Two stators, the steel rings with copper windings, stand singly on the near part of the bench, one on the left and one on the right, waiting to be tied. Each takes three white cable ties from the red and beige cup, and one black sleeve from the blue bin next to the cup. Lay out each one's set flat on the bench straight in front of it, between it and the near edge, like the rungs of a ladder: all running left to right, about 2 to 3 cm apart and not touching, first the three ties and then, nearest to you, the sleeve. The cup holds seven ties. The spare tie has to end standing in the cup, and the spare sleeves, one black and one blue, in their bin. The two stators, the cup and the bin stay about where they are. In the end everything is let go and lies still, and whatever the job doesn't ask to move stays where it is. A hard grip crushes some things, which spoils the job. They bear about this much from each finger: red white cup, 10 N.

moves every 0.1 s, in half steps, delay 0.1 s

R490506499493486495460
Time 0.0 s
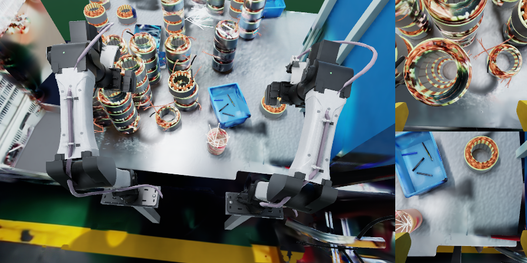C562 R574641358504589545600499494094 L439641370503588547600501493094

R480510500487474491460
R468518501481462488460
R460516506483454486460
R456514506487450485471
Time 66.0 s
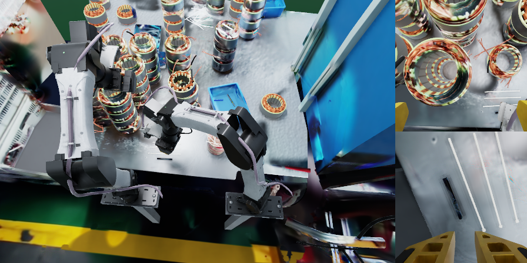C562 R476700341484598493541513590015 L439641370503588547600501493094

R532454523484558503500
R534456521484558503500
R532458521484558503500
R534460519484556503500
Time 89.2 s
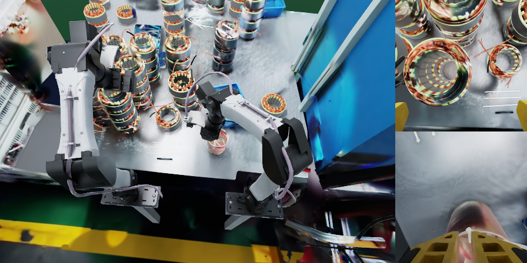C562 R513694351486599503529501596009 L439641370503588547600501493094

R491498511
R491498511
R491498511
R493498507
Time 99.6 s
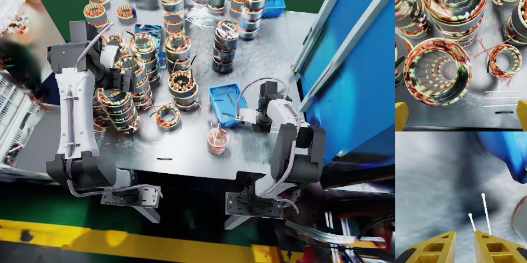C562 R565699365507597524531475592014 L439641370503588547600501493094

R404432485518546545500
R408440482514546543500
R428452484511538535500
R430458482509538535500
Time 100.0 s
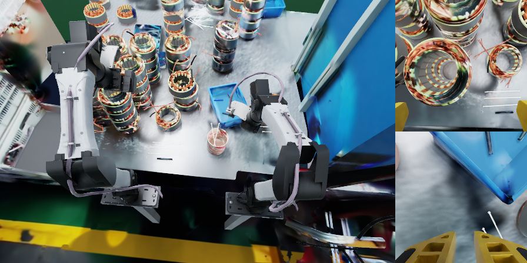C562 R551690364496595532551474582014 L439641370503588547600501493094

R426460477509540537500
R436466478507534533500
R432468478509536537500
R426470479512540539500
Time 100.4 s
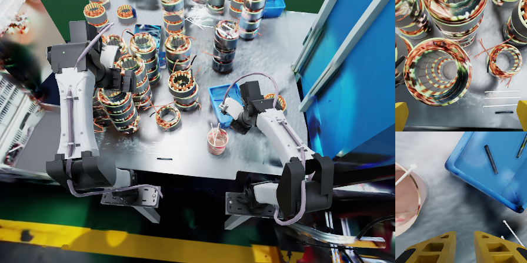C562 R541686361490592538566478572014 L439641370503588547600501493094

R442476481507532531500
R450478482507534531500
R455484486509534531500
R457486486509532529500
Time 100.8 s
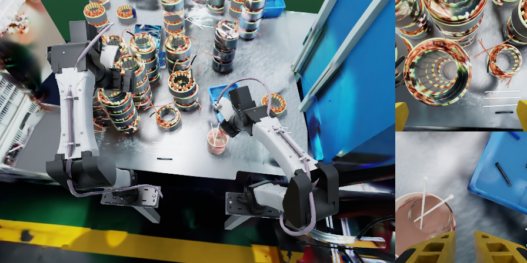C562 R530685358481588544577485562014 L439641370503588547600501493094

R467486489509534527500
R473488490508532525500
R477488492508530523500
R483488493506526520500
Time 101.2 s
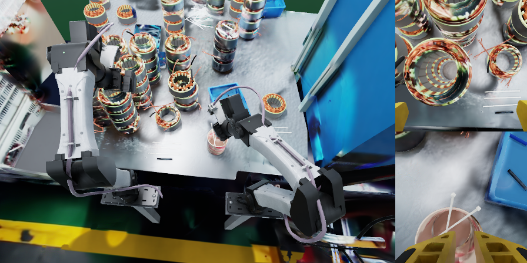C562 R524685356477584550585492552014 L439641370503588547600501493094

R490488497505522516500
R492488499507520515500
R490486499508522517500
R490486497508522519500
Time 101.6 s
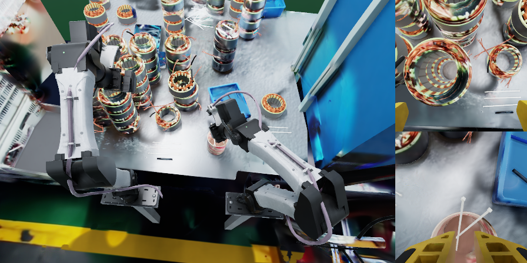C562 R521685356476581554589497545014 L439641370503588547600501493094

R488488497510524519500
R494488499507520515500
R502488500505514510500
R506486503505510508500
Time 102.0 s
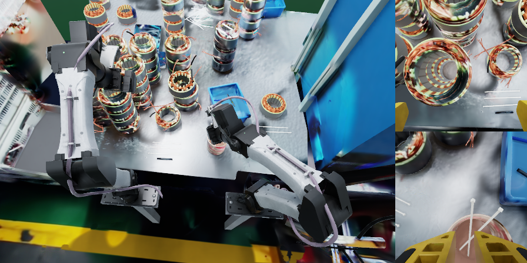C562 R520685355475578557592502538014 L439641370503588547600501493094

R504484504505508506500
R502484504505506506500
R502484504504506504500
R502486504504504504500
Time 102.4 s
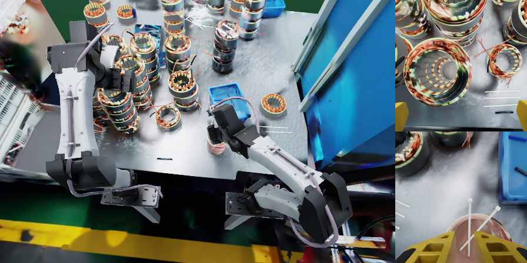C562 R520684355475577558593503536014 L439641370503588547600501493094

R500490502
R500492502
R498496502
hold
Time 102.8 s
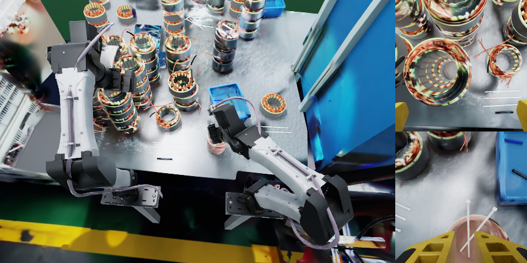C562 R520683355475576559594503535014 L439641370503588547600501493094

hold
R495496516498498498500
R493494533496500496500
R490506539491500493500
R489512537489500493500
R495516529489500493500
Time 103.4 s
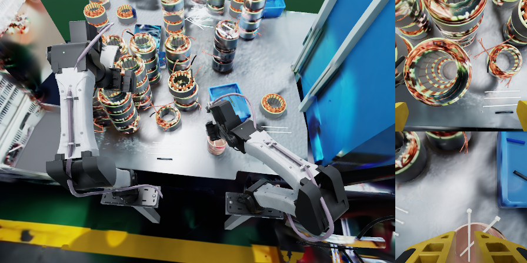C562 R519686359478580556594501535014 L439641370503588547600501493094

R496514524491500495500
R496508520494500497500
R498508520494498497500
R498506520494500497500
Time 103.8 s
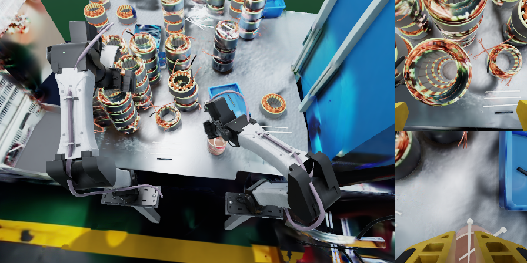C562 R518689361481583552594500534014 L439641370503588547600501493094

R498504518
R497504516496498498495
R497506516496500498495
R499502516
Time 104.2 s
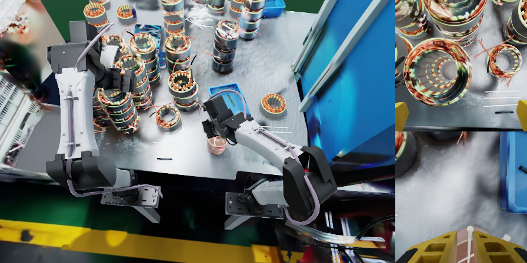C562 R518691362483585550594499534009 L439641370503588547600501493094

R499498514
R499494514
R499492514
R499492514
R499492514
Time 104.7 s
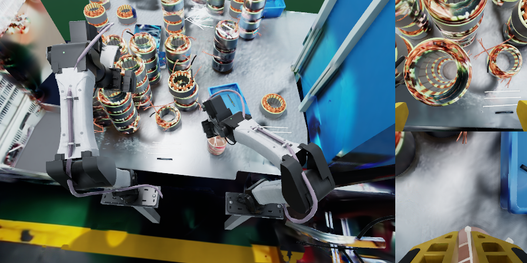C562 R517692363483585550594499534009 L439641370503588547600501493094

R501496508
hold
hold
hold
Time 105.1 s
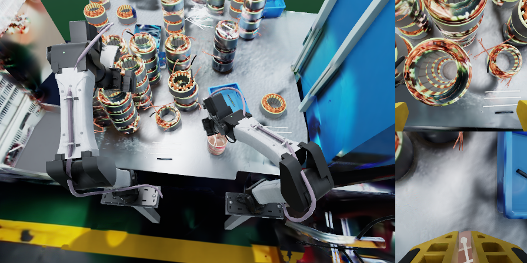C562 R518691364484585550594498533009 L439641370503588547600501493094

hold
hold
hold
R500500500498500500492
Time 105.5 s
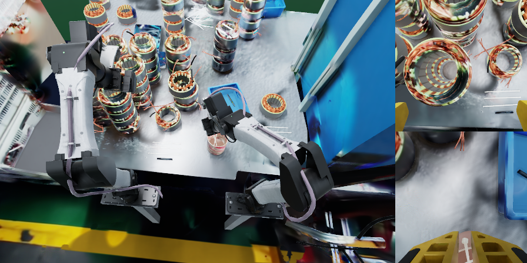C562 R518691364483585550594499534009 L439641370503588547600501493094

R500500500498500500492
hold
hold
hold
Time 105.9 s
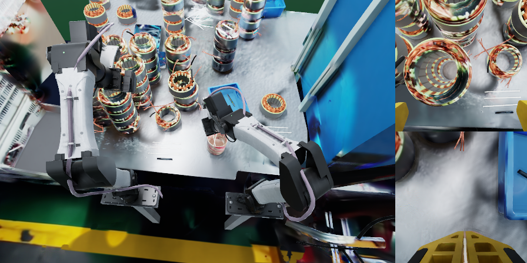C562 R518691364483585549594499534000 L439641370503588547600501493094

R493484511504500502500
R486464523507498505500
R481434538509498505500
R480414546509500505500
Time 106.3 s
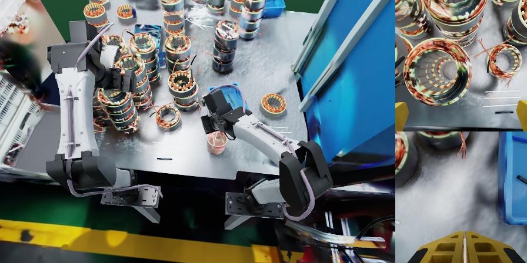C562 R516686367482584551594500534000 L439641370503588547600501493094

R479396552506500503500
R481388552
R496406545500490498500
R509426535495480494500
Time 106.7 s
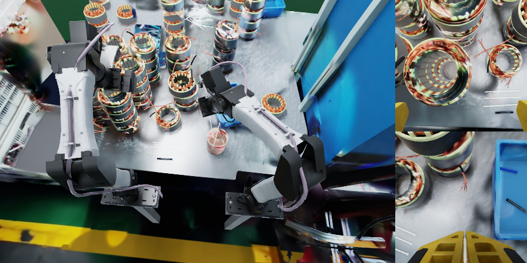C562 R513668375481583552594500534000 L439641370503588547600501493094

R510462519495480494500
R499486510500484496500
R494500499500490498500
R496504498
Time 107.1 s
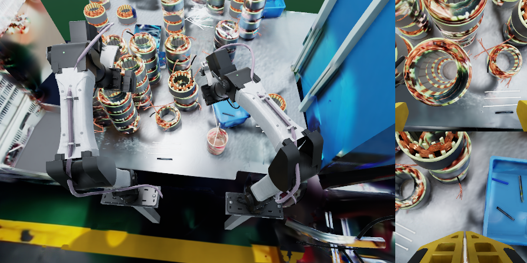C562 R515663378479585549591499541000 L439641370503588547600501493094

hold
hold
hold
hold
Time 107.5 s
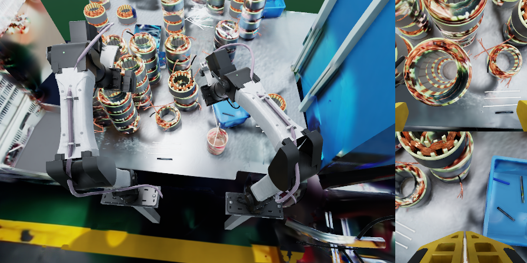C562 R515663378479585548591499542000 L439641370503588547600501493094

hold
R518496500493486495500
R536490503487472487500
R557494505486460483500
R563502504488452483500
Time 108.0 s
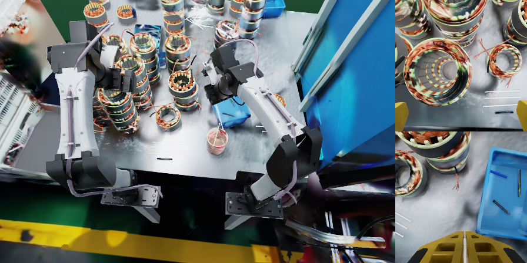C562 R521663378480590539587497549000 L439641370503588547600501493094

R568518494490448483500
R568526492490448483500
R547522490495456486500
R547528490495458488500
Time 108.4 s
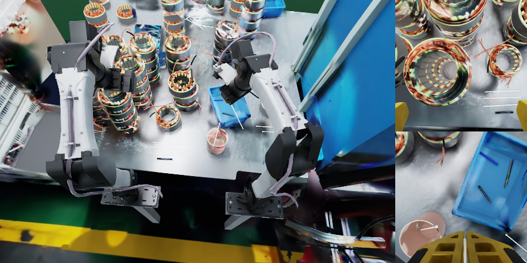C562 R533666376482594528575495566000 L439641370503588547600501493094

R555534485493458489500
R559542483489462487500
R560554476487462485500
R560564472487460485500
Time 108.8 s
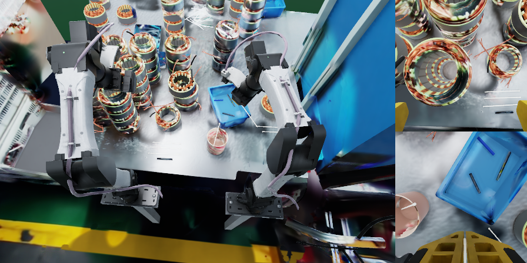C562 R542669376483596523562492578000 L439641370503588547600501493094

R562564470485462487500
R562566470485460487500
R563568468485460485500
R561568466485460487500
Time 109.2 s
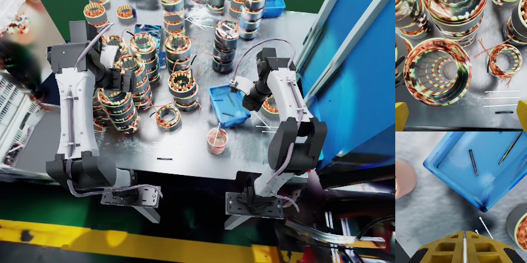C562 R553677373486598515547493588000 L439641370503588547600501493094

R563570468487460485500
R566572470486458483500
R560570470486460483500
R560574470486460483500
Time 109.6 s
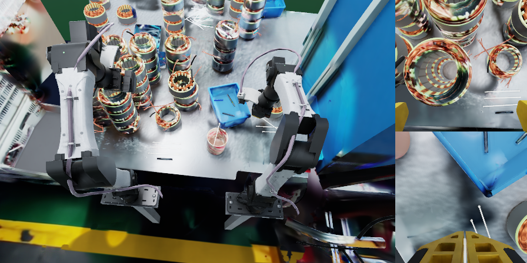C562 R563686370489599508530496595000 L439641370503588547600501493094

R559578468486458483500
R551568469487464485500
R545574468485466485500
R539578470487468487500
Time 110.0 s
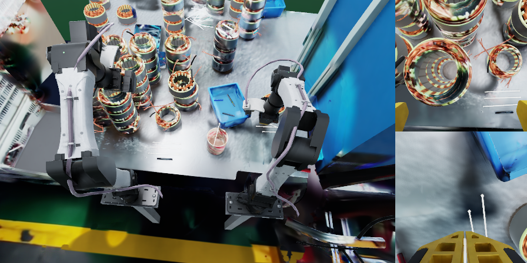C562 R570695368494600504513497599000 L439641370503588547600501493094

R529566469485476489500
R515564468487484493500
R506560477491490495500
R502562476490496497500
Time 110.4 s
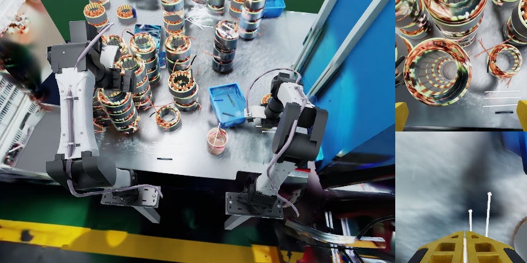C562 R573703367497600503503498600000 L439641370503588547600501493094

R499548472490498497500
R500542474490500497500
R498538476492500497500
R498540476492500497500
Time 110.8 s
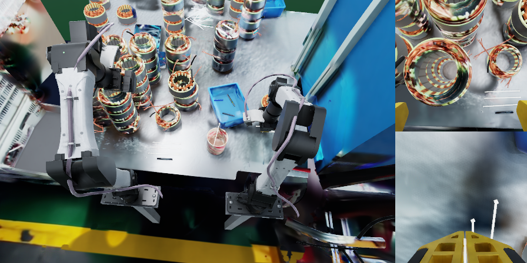C562 R573708367497600502503498600000 L439641370503588547600501493094

R498540474490500497500
R498538474492500497500
R498536476492500497500
R498536474492500499500
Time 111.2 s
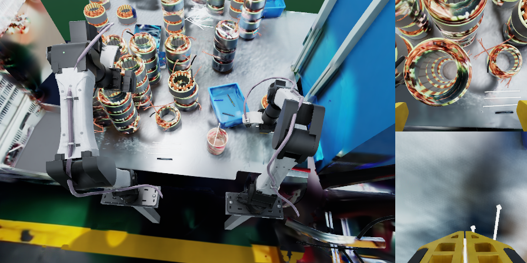C562 R573712367498600502503498600000 L439641370503588547600501493094

R498532476492500499500
R496526474490500499500
R496522474490500499500
R498520476492500497500
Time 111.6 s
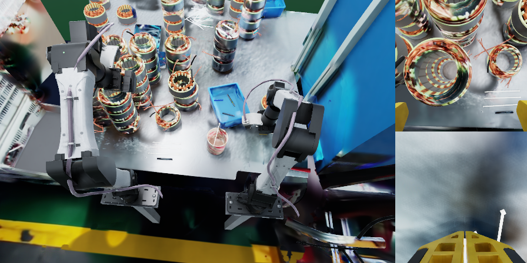C562 R573714367497600501503499600000 L439641370503588547600501493094

R498518476492500497500
R498518476492500499500
R496514482494500499500
R497508490
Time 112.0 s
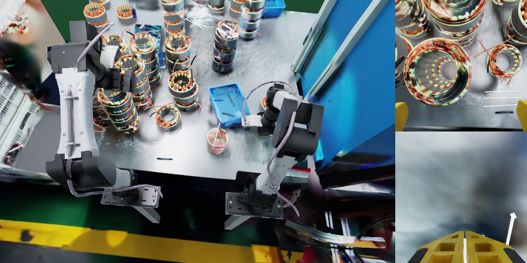C562 R573715364498600498503502600000 L439641370503588547600501493094

R497504494
hold
hold
hold
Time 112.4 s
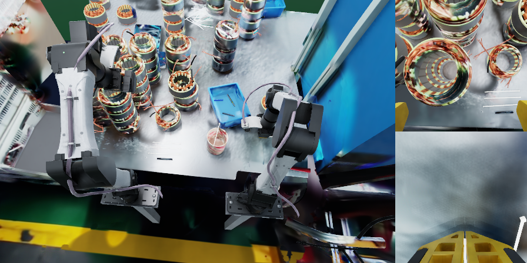C562 R573716364498600497502503600000 L439641370503588547600501493094

hold
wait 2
R500500500500500500514
R500500500500500500514
R500500500500500500510
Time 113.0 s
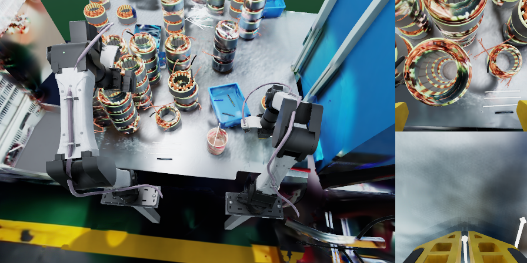C562 R573716364498600497502503600014 L439641370503588547600501493094

hold
hold
hold
R503484506506500499500
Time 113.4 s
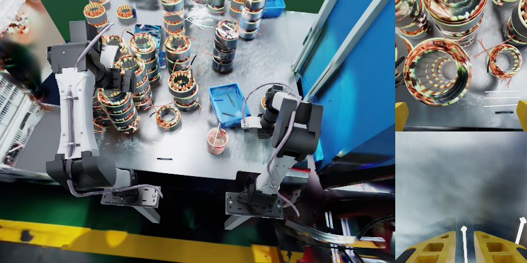C562 R573716364498600498502502600014 L439641370503588547600501493094

R503470512512500497500
R484442522512504499500
R465414533514508503500
R439394556514516505508
R423384575519522508508
R417406578517524510500
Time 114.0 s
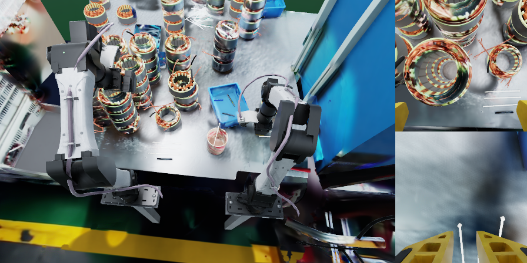C562 R565705368499600499505501600022 L439641370503588547600501493094

R420432572513524513500
R426454565505524514500
R448474545501520512500
R446484545501518512500
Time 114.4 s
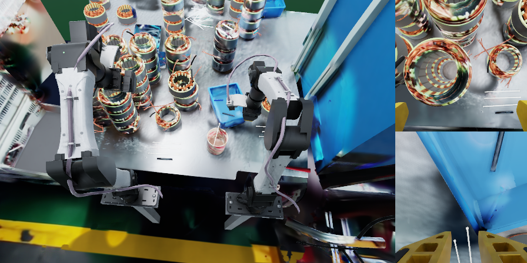C562 R553697378496600503514497599022 L439641370503588547600501493094

R446484545501518512500
R440486550501516512500
R446488543499514512500
R465488531501510510500
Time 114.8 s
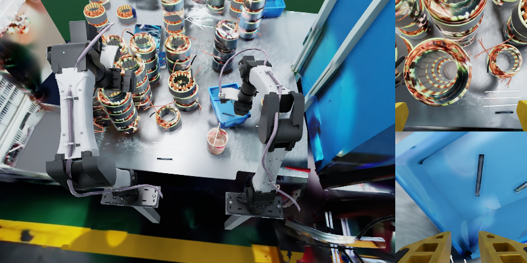C562 R546697384494600502520499598022 L439641370503588547600501493094

R470490527501510510500
R472488527501508510500
R470490527501506510500
R472492525501506508500
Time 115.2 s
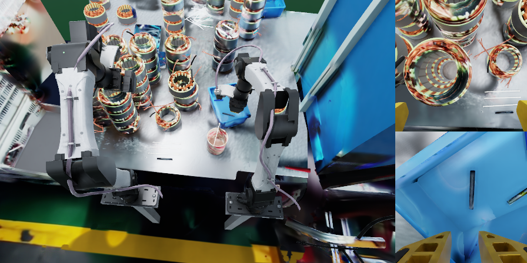C562 R542698387492600502524500597022 L439641370503588547600501493094

R476490520501504508500
R476490522501504508500
R476490522501504508500
R476490522501504508500
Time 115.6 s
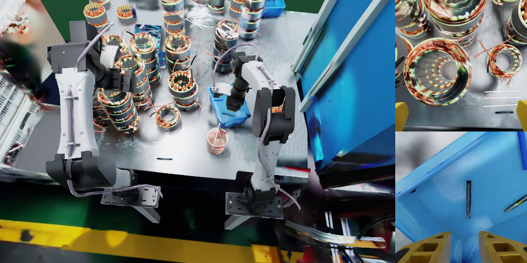C562 R540698389491600501526501597022 L439641370503588547600501493094

R481490516503504508500
R485488513503502508500
R489486511503502508500
R489486511503500508500
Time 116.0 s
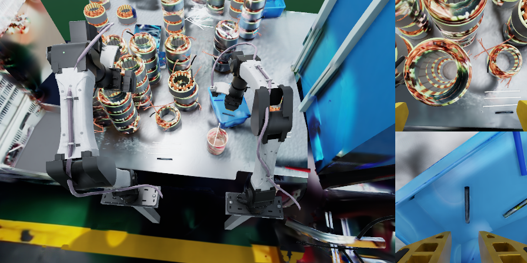C562 R539699390491600501527502596022 L439641370503588547600501493094

R489486511503500508500
R489486511503500506500
R493490509
R494496505
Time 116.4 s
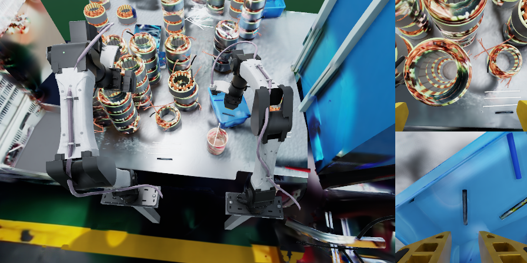C562 R538697391489599502527501596022 L439641370503588547600501493094

hold
hold
hold
hold
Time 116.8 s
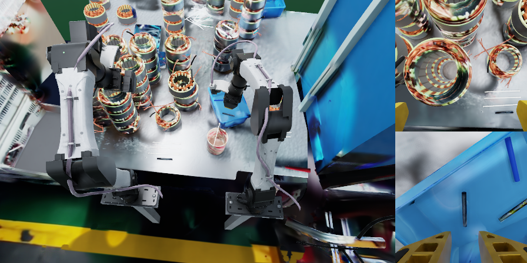C562 R537697391488599502527501596022 L439641370503588547600501493094

hold
R504522500
R508546497
R507554491
R508554481494500499500
R507554485
R505554488
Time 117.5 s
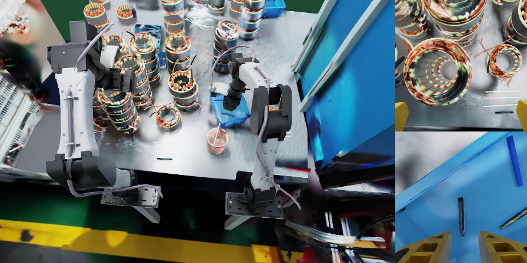C562 R537703392488599504527499596022 L439641370503588547600501493094

R507556485494500499500
R507552483494500499500
R505544484494500499500
R505536484
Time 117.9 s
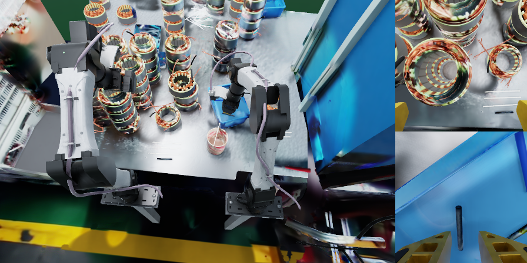C562 R537709392488599504527500596022 L439641370503588547600501493094

R505534486
R505534484
R505536484
R505536484
